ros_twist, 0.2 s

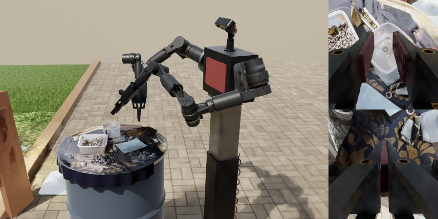R 440 -120 100, 11 33 -94, 95 -32 0, 0. L 587 -90 177, 47 -44 -76, -68 -73 0, 24. Camera 937 1676 838, -32 -88 -34, -94 34 0

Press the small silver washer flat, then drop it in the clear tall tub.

finished: true
